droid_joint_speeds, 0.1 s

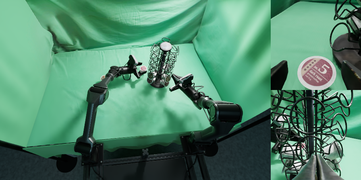R joints -8 88 -22 -41 -60 17, 362 -218 178, 88 45 -16, 45 -89 0, 0. L joints -18 149 -116 91 -47 -67, 536 -50 50, 31 -89 -33, -94 -34 2, 73. Camera -163 46 991, 48 -3 -87, -8 -100 -1

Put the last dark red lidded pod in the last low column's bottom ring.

[0.00, 0.00, 0.00, 0.00, 0.00, 0.00, 1.00, 0.00, 0.01, -0.01, 0.00, 0.01, 0.00, 0.26]
